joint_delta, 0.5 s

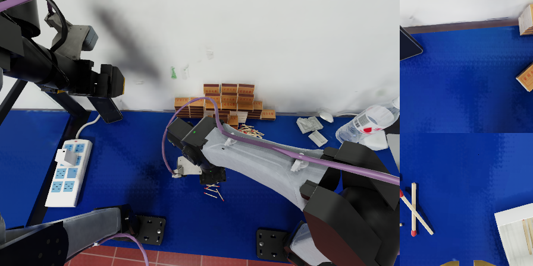R joints 55 101 67 -60 6 -43, 177 -1 51, 4 -11 -99, 99 15 3, 3. L joints 12 78 99 -84 7 12, 278 270 303, 47 -2 -88, -3 -100 0, 93. Camera 19 -5 628, 44 9 -89, 11 -99 -5

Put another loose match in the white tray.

R555378379588442740499 L500500500500500500501
